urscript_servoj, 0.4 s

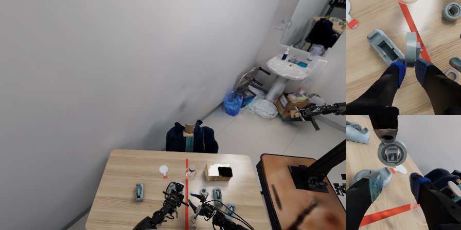R joints 15 40 -64 78 1 -11 36, 273 -14 166, 56 83 -3, 70 -45 56, 32. L joints -12 -28 38 120 -21 24 74, 283 54 181, 55 -23 -80, -40 -92 -1, 12. Camera -69 66 1278, 68 4 -73, 6 -100 -1
servoj([0.2596, 0.7035, -1.1249, 1.3676, 0.0207, -0.1873, 0.6363]) # right
rq_move(169) # right
servoj([-0.2152, -0.4868, 0.6676, 2.0875, -0.3696, 0.4111, 1.2854]) # left
rq_move(223) # left

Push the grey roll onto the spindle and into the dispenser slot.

servoj([0.1926, 0.7838, -1.0625, 1.5484, 0.2045, -0.1743, 0.3583]) # right
rq_move(166) # right
servoj([-0.1902, -0.4236, 0.6805, 1.9951, -0.2675, 0.5559, 1.2629]) # left
rq_move(255) # left
